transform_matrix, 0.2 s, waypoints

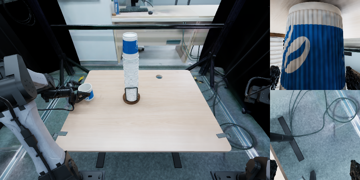R 261 -451 151, 42 -23 -88, -48 -88 1, 93. L 417 378 71, 52 -74 -43, 81 58 -1, 83. Camera -52 85 547, 70 1 -71, 0 -100 -1
right matrix: 0.771 -0.476 0.423 0.261 -0.415 -0.879 -0.234 -0.451 0.483 0.005 -0.876 0.151; gripper: 0.093
left matrix: -0.256 0.814 0.521 0.417 0.340 0.581 -0.740 0.378 -0.905 -0.012 -0.425 0.071; gripper: 0.083

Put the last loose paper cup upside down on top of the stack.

right matrix: 0.768 -0.482 0.422 0.261 -0.420 -0.876 -0.237 -0.451 0.484 0.004 -0.875 0.151; gripper: 0.094
left matrix: -0.252 0.820 0.514 0.418 0.346 0.572 -0.744 0.377 -0.904 -0.010 -0.428 0.070; gripper: 0.077
